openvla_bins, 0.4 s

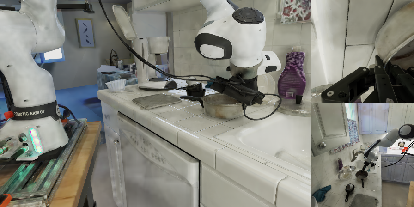R 314 6 746, 28 62 73, -67 -42 61, 7. Camera 274, -5 -96 -28

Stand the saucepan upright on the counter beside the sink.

127 128 128 128 128 128 121
